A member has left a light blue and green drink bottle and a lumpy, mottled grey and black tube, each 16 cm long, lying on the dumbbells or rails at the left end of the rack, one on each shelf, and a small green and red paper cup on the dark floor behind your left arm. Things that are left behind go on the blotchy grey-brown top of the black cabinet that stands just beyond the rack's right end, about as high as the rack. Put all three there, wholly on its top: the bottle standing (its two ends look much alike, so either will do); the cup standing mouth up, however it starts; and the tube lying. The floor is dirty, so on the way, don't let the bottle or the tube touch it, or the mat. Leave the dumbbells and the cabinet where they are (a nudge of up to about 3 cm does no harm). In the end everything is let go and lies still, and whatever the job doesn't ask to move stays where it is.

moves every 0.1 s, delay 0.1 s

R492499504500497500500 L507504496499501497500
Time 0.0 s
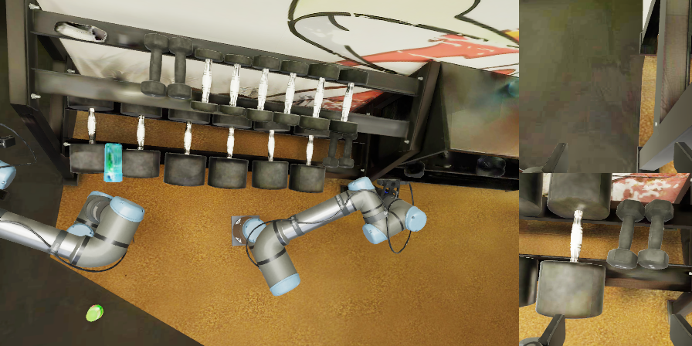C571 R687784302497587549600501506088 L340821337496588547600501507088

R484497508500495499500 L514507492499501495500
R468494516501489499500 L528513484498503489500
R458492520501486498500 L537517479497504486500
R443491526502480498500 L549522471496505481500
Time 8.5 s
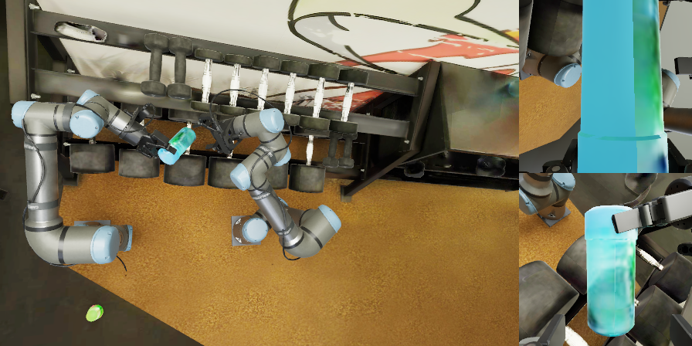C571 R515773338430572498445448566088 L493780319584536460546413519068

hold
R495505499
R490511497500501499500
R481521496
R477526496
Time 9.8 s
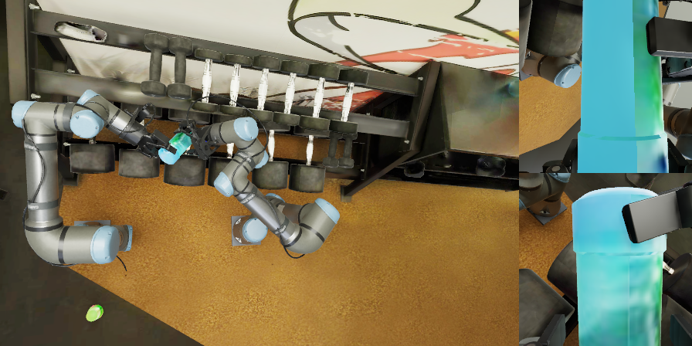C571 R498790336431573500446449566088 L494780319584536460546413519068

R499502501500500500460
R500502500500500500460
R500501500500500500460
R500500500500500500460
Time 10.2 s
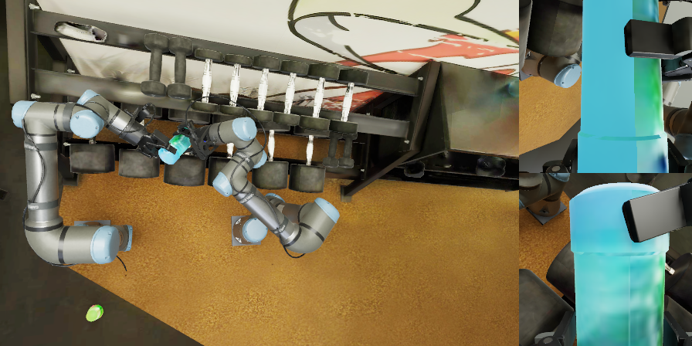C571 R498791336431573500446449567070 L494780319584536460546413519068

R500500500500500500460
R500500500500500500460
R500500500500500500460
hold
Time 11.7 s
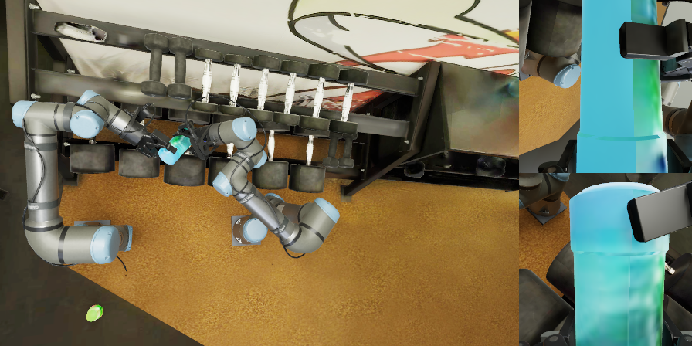C571 R498791336431573500446449567067 L494780320584536460546413519078

L499501499
hold
hold
hold
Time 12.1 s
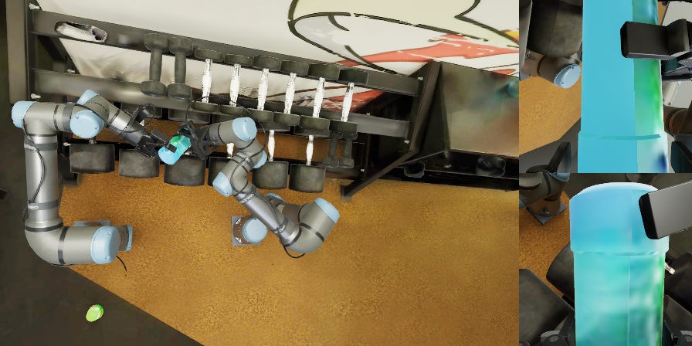C571 R498791336431573500446449567067 L494780319584536460546413519084

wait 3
L493497504
L486493507
L471487515
L462484519
R509499500499501500490 L452487527510504503500
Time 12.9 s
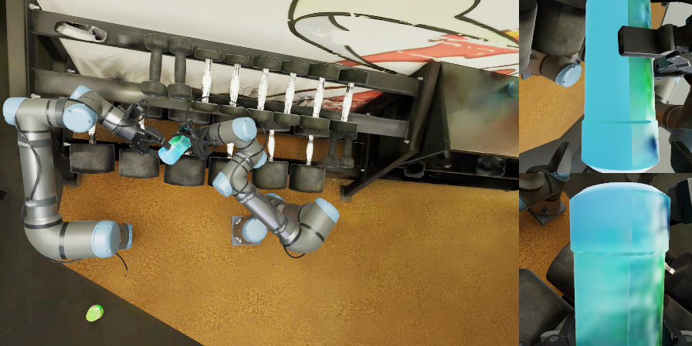C571 R498791336431573500446449567067 L487777322584536460546413519084

R518498500499503500490 L450492530520507506500
R536494501498507500490 L454500532529510509500
R547491500497510500490 L461504532530511510500
R562484501496514501490 L466505532531512511488
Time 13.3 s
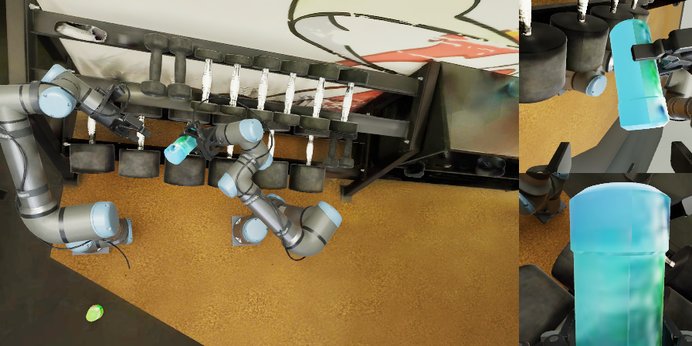C571 R506790336431573502449450570067 L469775333577552464553416492084

R568479500496516502490 L466503533531513511488
R571472500497519504490 L466500534530513512489
R570469499497520505490 L467498536530513513500
R569465500498522506490 L468495538529513514500
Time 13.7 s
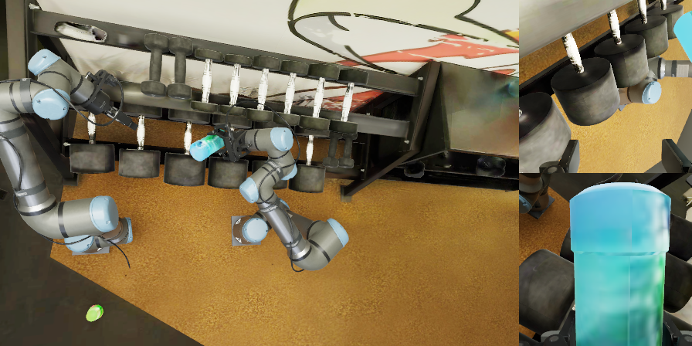C571 R530782336431571513467452581066 L457775345563575478560436452071

R569464500499523506490 L468493539529514514500
R568463502501525506490 L467489541529515515500
R568463503501525506490 L467487542528515515500
R567463506502526506490 L467483545528515516500
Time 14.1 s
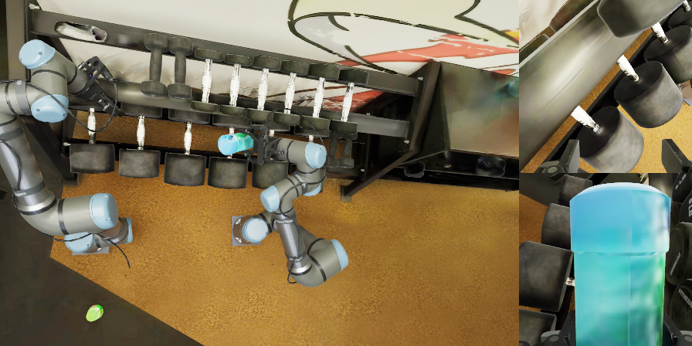C571 R555769337432566533496451587066 L445772359545589500558471424071

R568463508503527505490 L467481546527515517500
R568463510504528505490 L466478548526515518500
R569463512505529505490 L467475549525515518500
R568465514505529505490 L467472551525516519500
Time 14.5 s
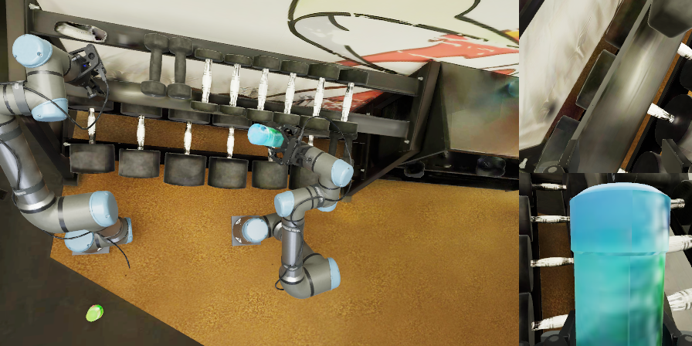C571 R580755340444560557529449581066 L432765376527593525544511411071

R568468517506529504490 L468470551525516520500
R570470518506528504490 L469469550523515521500
R571471518507528504490 L471468548521514520500
R572472518507527504490 L475473542517512517500
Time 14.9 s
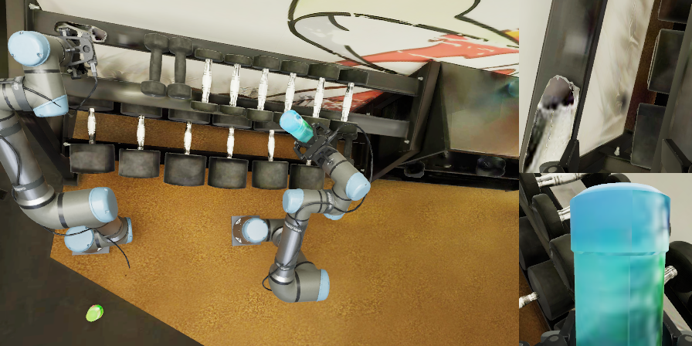C571 R605744347466552578558446561066 L421754395511586549518547414071

R571474518507526504490 L480477534515510514500
R573476516507525504490 L486484524510507510500
R573477514507525504490 L490489517507505508500
R575478512508524504490 L496494508503502504500
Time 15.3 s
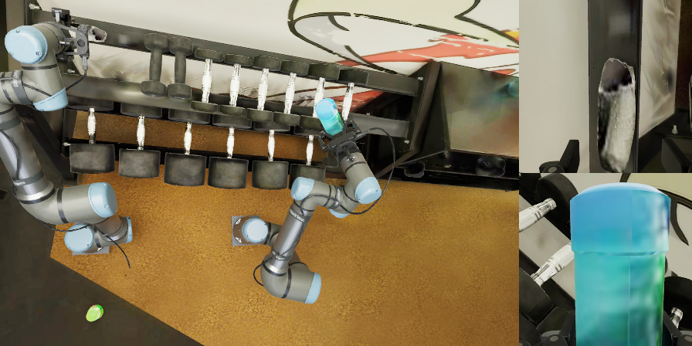C571 R631734353491543590577445534066 L414746406504578563499563422072

R575479511508524504490 L498498504
R576481508508522504490
R575481506508522504490
R576483503509521505490
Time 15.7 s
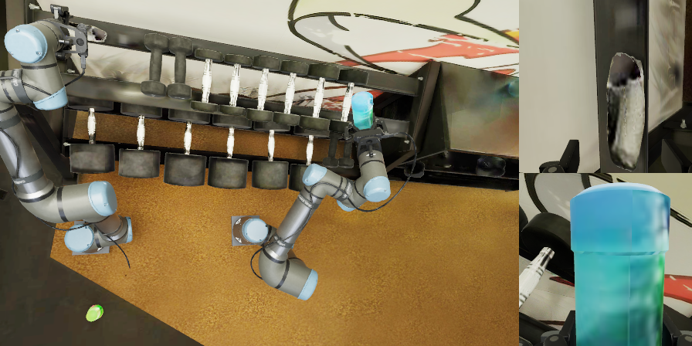C571 R659727357516534592585448504066 L413744408502577564497564424072

R576484502509521505490
R577486500510520505490
R577487499510520504490
R577489496510519504490
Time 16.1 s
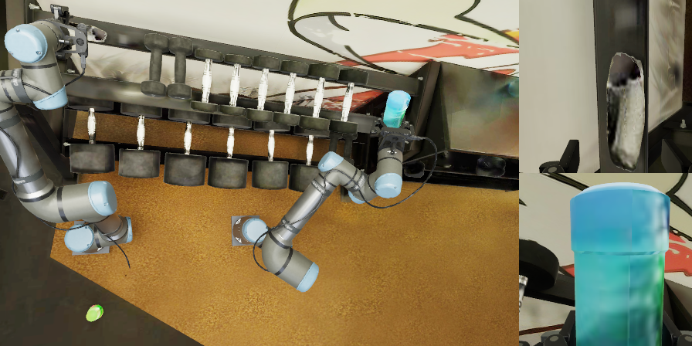C571 R687722358538525589586454476066 L413745408502577564497564423072

R577490494510519504490
R577492492511518504490
R577493492512518503490
R577495490512518503490
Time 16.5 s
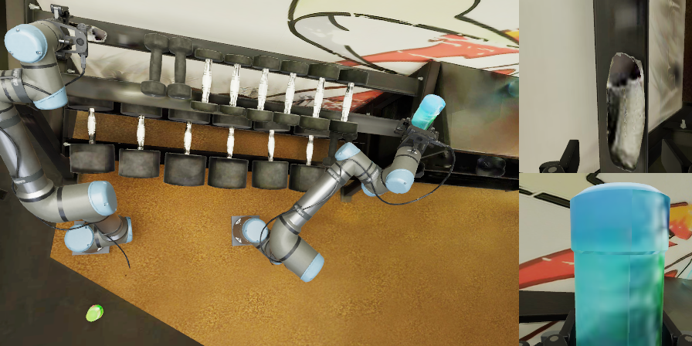C571 R715718356557516580579464451066 L413745408502577564497564423072

R577497489512517503490
R576499486513517503490
R577500485513516503490
R575503483514516503490
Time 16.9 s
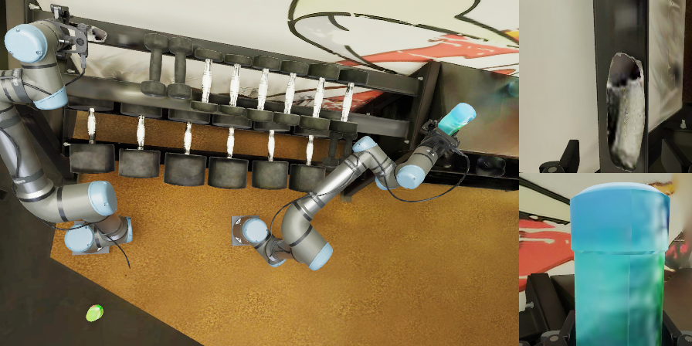C571 R743718353573507568567476430066 L413745408502577564497564423072

R576504482514516502490
R574508482514516501490
R575510483514515501490
R571514493511511501490
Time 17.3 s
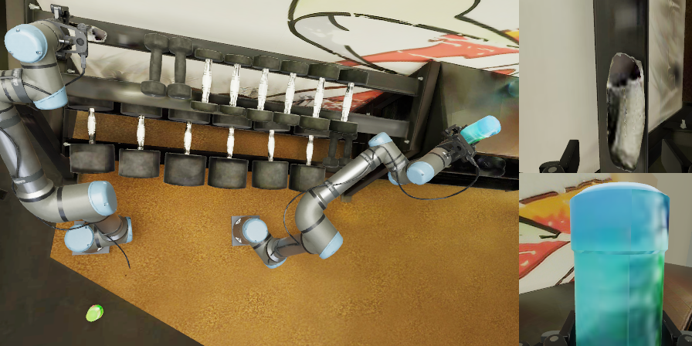C571 R770720347585498552552491415066 L413745408502577564497564423072

R567516502508507501490
R553516512504503500490
R543515514
R527509512
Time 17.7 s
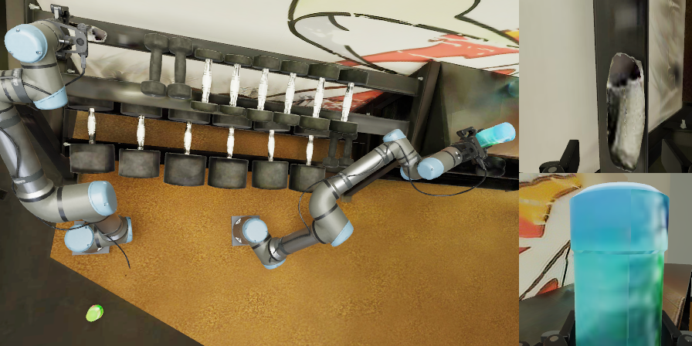C571 R793725348589494545545500411066 L413745408502577564497564423072

R519506507
R508503502
R503502500
hold
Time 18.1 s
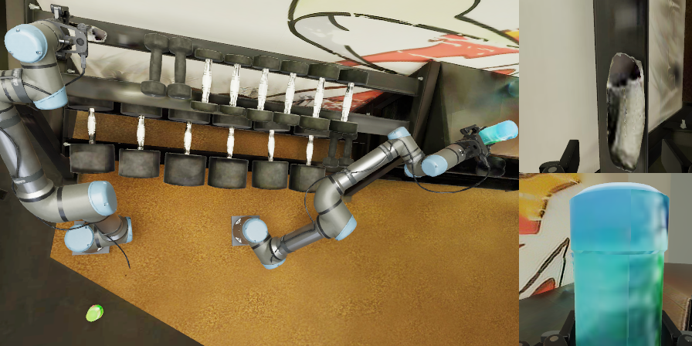C571 R799727351589494545545500411066 L413745408502577564497564423072

R499498498
R499496498
R499497498
R500498498
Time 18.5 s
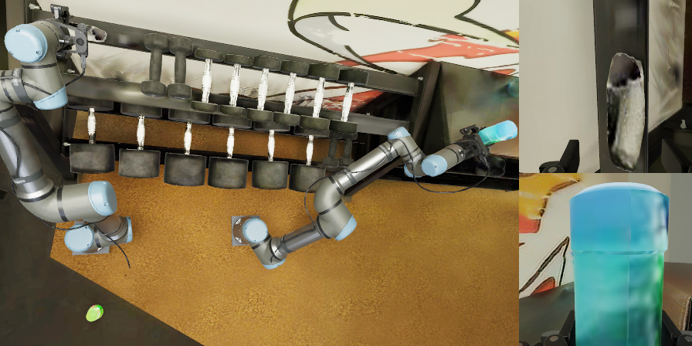C571 R799727351589494545545500411066 L413745408502577564497564423072

hold
hold
hold
hold
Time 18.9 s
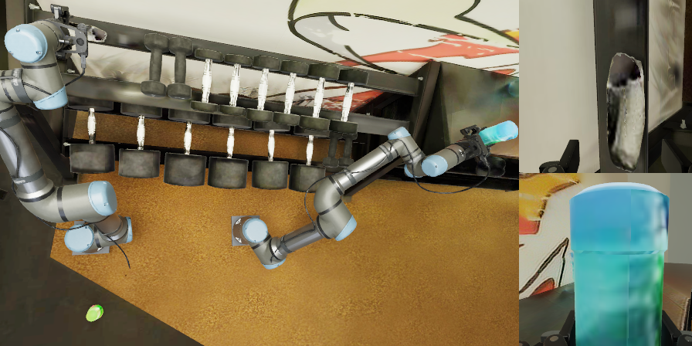C571 R799727351589494544545500410066 L413745408502577564497564423072

R503502502 L500505503498500500500
R506504503 L499510506497500500500
R511508506 L499518511494500500500
R515510507 L498523514493500500500
R515511508 L499526516492500500500
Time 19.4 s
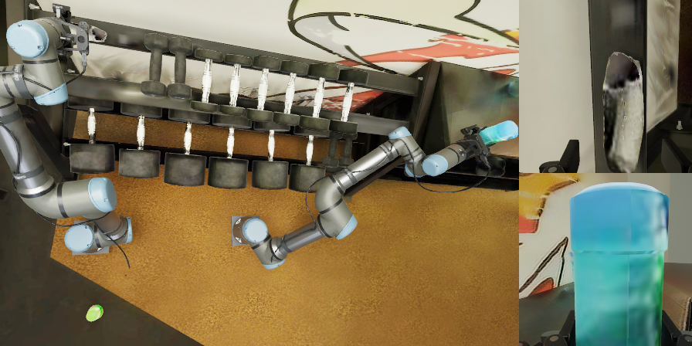C571 R801728352589494544545500410066 L413749410503580560497560420072

R513511506 L499526515493500501500
R511512506 L500521512495500501500
R510512505 L500517510496500500500
R506508503 L500513508497500500500
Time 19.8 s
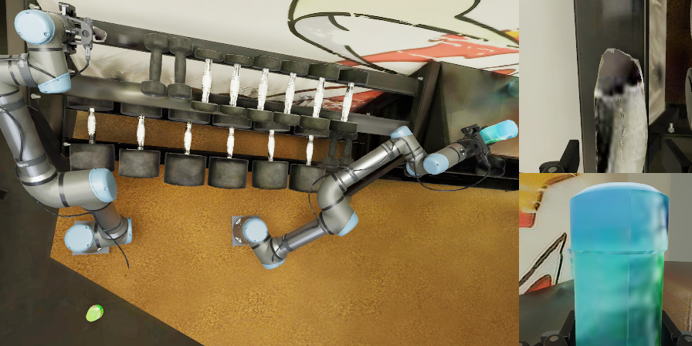C571 R806732354589494544545500410066 L413757415502584554496554416072

R503504501 L500514508496500500500
L500508504
L499503502
hold
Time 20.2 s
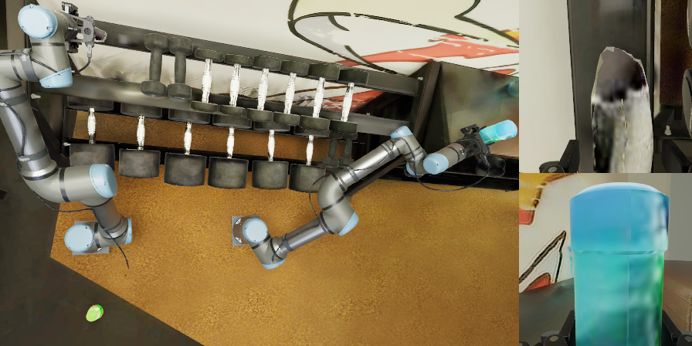C571 R807733354589494544545500410066 L413761418502586550496550414072

hold
hold
hold
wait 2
R500500500500500500516 L500498498500500500494
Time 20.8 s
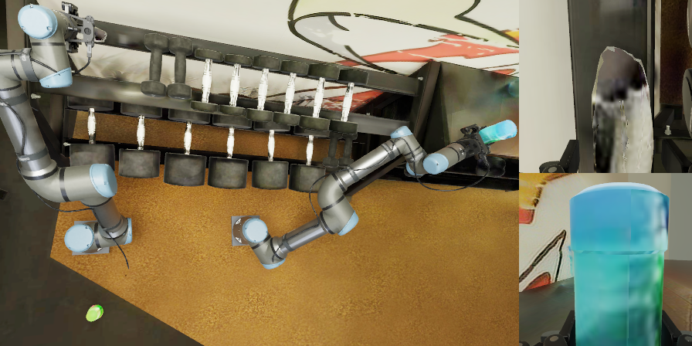C571 R807733355589494544545500410066 L413761418502586550496550414072

R500500500500500500516 L501496496500500500494
R500500500500500500516 L501496497501500500488
R500500500500500500513 L500498499500500500493
L500499500500500500494
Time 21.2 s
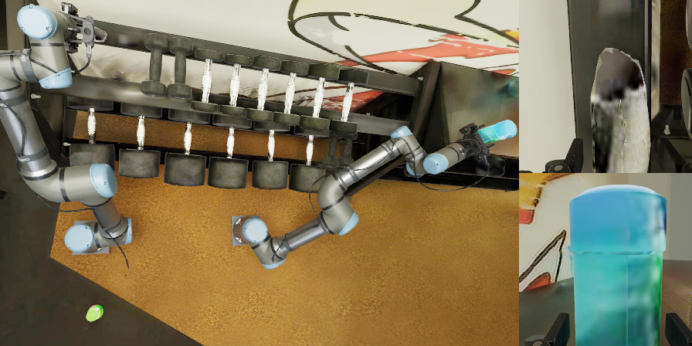C571 R807733355589494544545500410082 L413761417502586550496551414063

hold
hold
hold
hold
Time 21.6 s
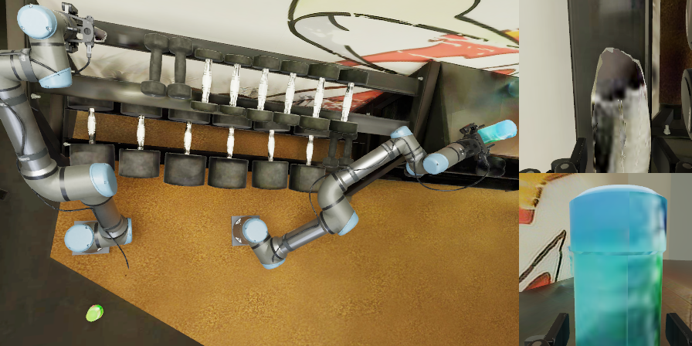C571 R807733355589494544545500410082 L413761417502586550496550414059

hold
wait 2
L500500499500500500460
L500500499500500500460
L500500500500500500460
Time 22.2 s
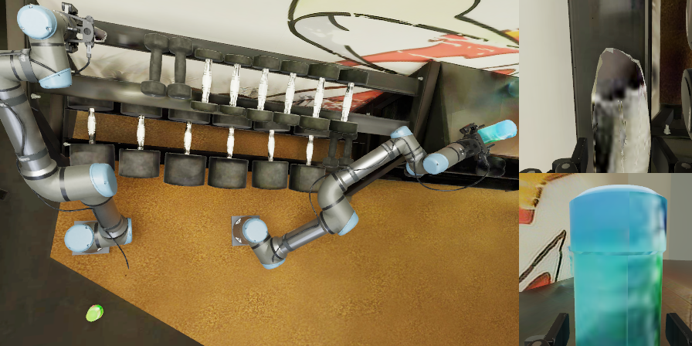C571 R807733355589494544545500410082 L413760417502586550496550414053

L500499499500500500460
L500500500500500500460
L500500500500500500460
hold
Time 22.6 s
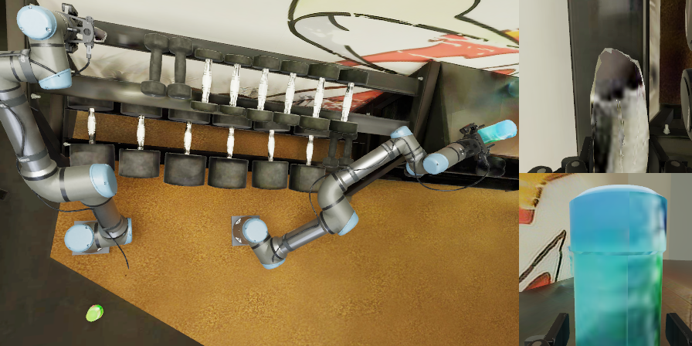C571 R807733355589494544545500410082 L413760416502586551496551414047

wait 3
R494499497 L500495499502500500490
R488498494 L500489498504500500490
R479493490 L500484497505500500490
R474490489 L500485497505500500490
R473491489 L500487498504500500490
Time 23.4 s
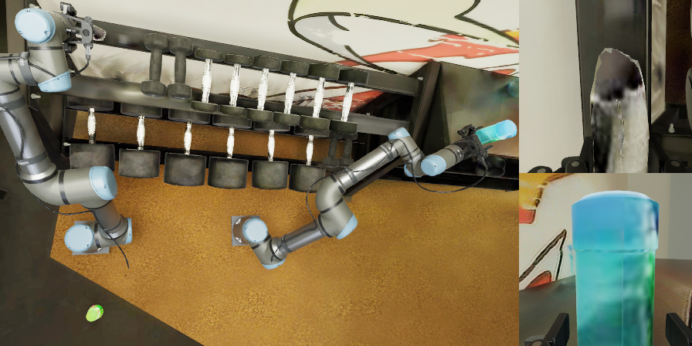C571 R803733352589495544544500410082 L413756416502584554496554416047

R475492489 L500489498504500499490
R481493491 L499492499
R485494493 L499496499502500500490
R491496497 L500497499
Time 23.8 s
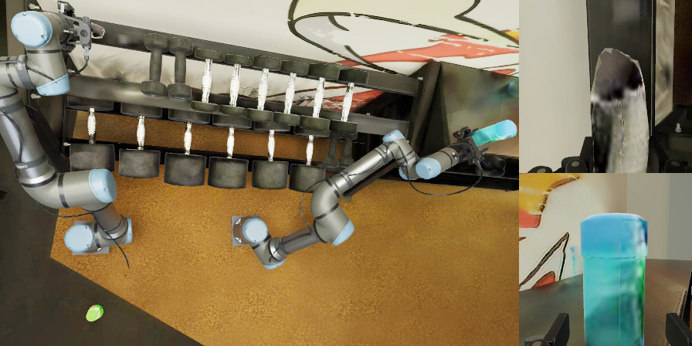C571 R795731348589495544544500410082 L413752415503582558496558418047

R495497499
R498497500
R498497500
R498497500
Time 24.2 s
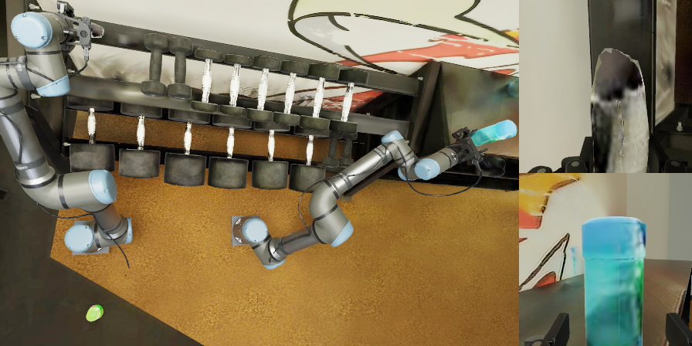C571 R794731348589494544544500410082 L413752414502581558496558419047

R498498500
R498498500
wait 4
R492498496 L500498496
R484496492 L500495491
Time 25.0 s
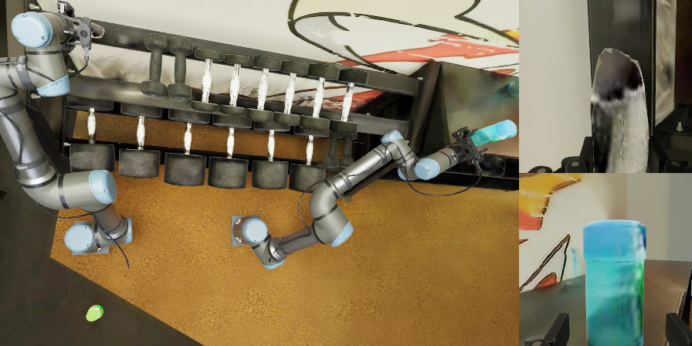C571 R793730348589494544545500410082 L413752415502581558496558419047

R466491492498498501500 L500489481
R455488495497496502500 L500484475
R439486507494492503500 L508485467499500499490
R431487516492489504500 L516487464498501498490
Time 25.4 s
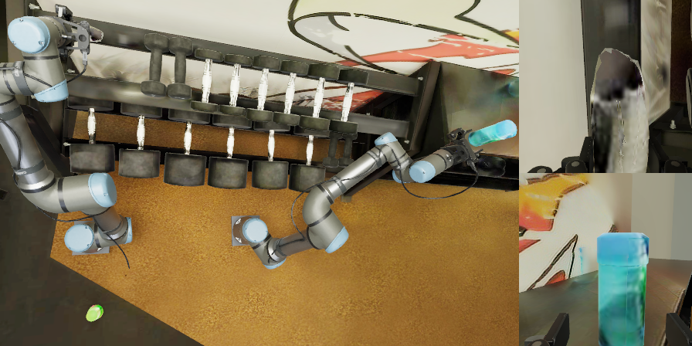C571 R780727346588497547547498412082 L413748408502581558496558419047

R425488523491486504500 L527493463497502497490
R425490522491485504500 L532497467496502497490
R425492521491485504500 L535501468496502497490
R424494520491485503500 L534502469496502497490
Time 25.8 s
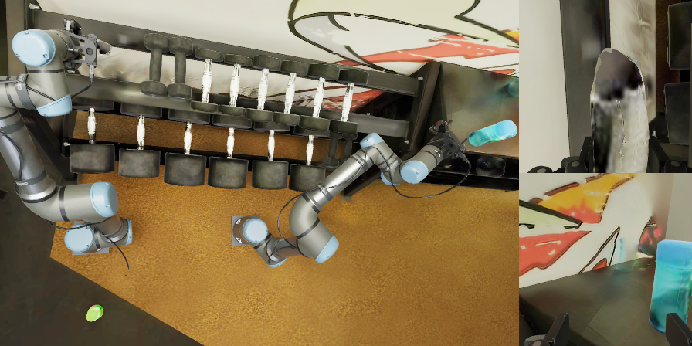C571 R753723353578507562562492422082 L423746396506584554496555416047

R424496518492485503500 L534503468496503497490
R423498517492484502500 L535503469496503497490
R422500514492484502490 L535503469496503497490
R422502513492483502490 L534504469496502497490
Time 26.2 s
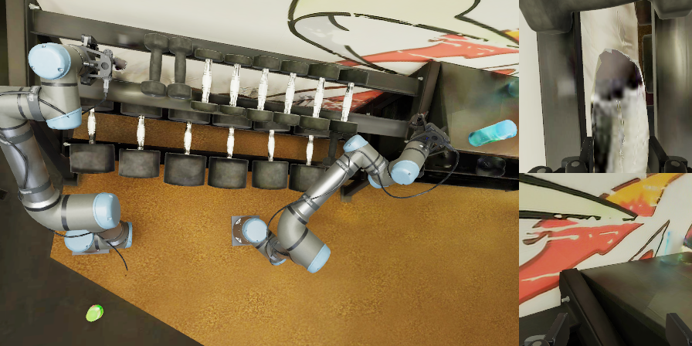C571 R725721360565517575576487437082 L435748384511586549495550414047

R422504511493483502490 L534504468496503497490
R422505511493483502500 L534505468496503497490
R422508509493482501500 L534506469495503497490
R421508508493482501500 L535507469495502496490
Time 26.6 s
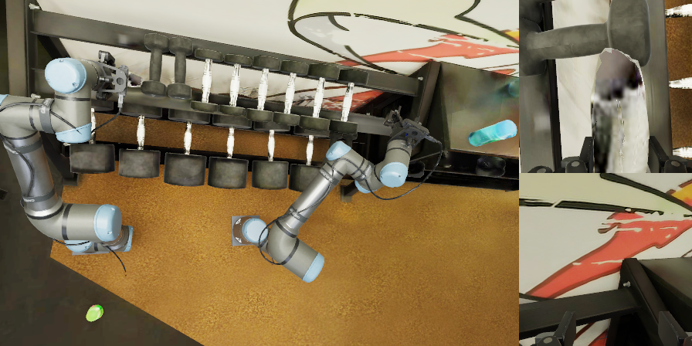C571 R696722364547525585588483456072 L448750373516588544493546411047

R422511505493481501500 L535508470495503496490
R422512504493481501500 L535509470495503496490
R423515502493480501500 L535511473495503497490
R421515501493480501500 L536513473494503497490
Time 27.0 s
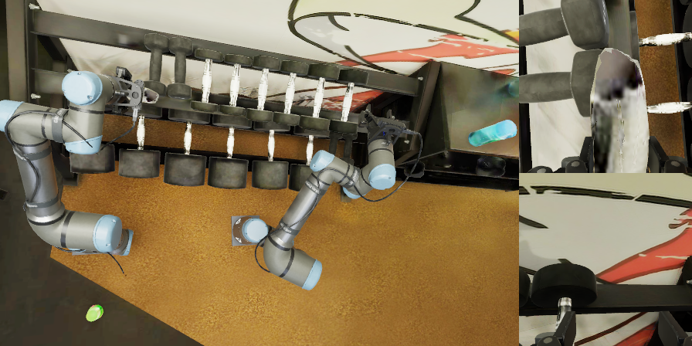C571 R667726365525533591596482480072 L461753363522590537492540409047

R422517499493479501500 L536515475494503496490
R422518497493479500500 L536516476494503496490
R423520494494478500500 L536518478494503496490
R423520492494478500500 L536518479495503496490
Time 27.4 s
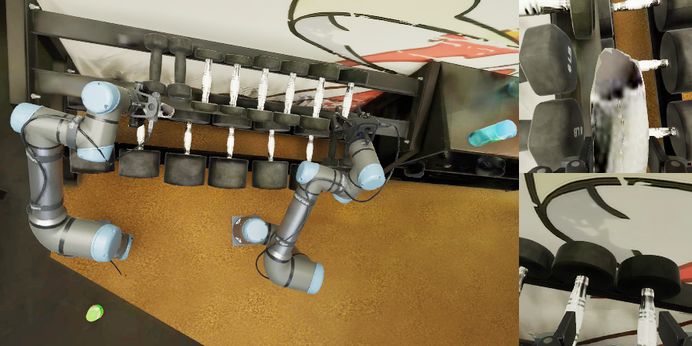C571 R638732364500541591598482508072 L474759354527592529490533406047

R424521489494477501500 L536520481494503496490
R424520488494477501500 L536520481494503496490
R424520484494476501500 L537521482494503497490
R425520482494476500500 L536522482494502497490
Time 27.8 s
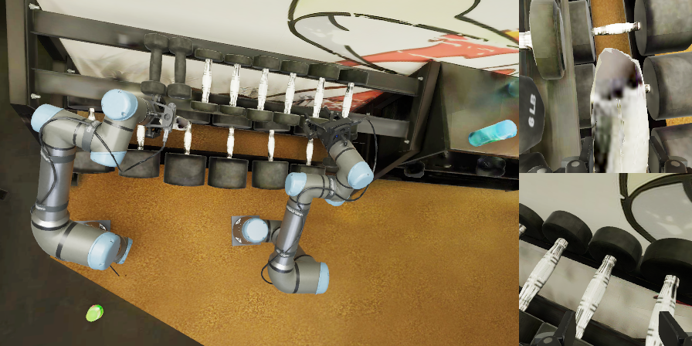C571 R610739360474548584591484537072 L487766347532592521487526404047

R425520479494475500500 L535520481495502497490
R426520478494475500500 L533519481495502496490
R427520475494474500500 L528515484496502497490
R427521474494474500500 L523512486496502497490
